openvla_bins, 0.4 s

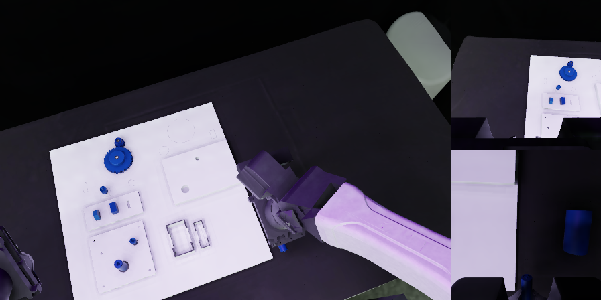R 102 167 702, -9 24 97, 93 -33 16, 11. L -292 167 526, -30 -32 90, 91 -37 17, 25. Camera 761, -1 -42 -91

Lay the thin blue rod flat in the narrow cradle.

50 121 133 130 126 130 0 128 128 128 128 128 128 89
